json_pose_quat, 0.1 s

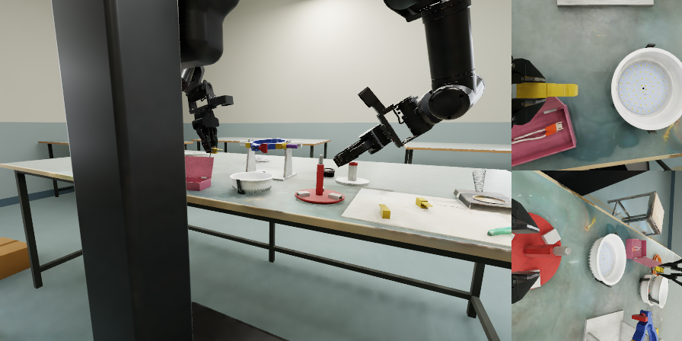R 268 -321 113, -11 81 -58, 99 14 0, 43. L 263 134 125, -1 -21 -98, -100 8 0, 16. Camera -479 -451 212, 87 47 -18, 47 -88 0
{"right": {"position": [0.268, -0.321, 0.113], "rotation": [0.346, -0.582, -0.671, -0.303], "gripper": 0.043}, "left": {"position": [0.263, 0.134, 0.125], "rotation": [0.076, 0.674, -0.731, 0.073], "gripper": 0.016}}

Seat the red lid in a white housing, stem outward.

{"right": {"position": [0.267, -0.319, 0.111], "rotation": [0.347, -0.582, -0.671, -0.302], "gripper": 0.044}, "left": {"position": [0.263, 0.134, 0.124], "rotation": [0.077, 0.674, -0.732, 0.073], "gripper": 0.000}}
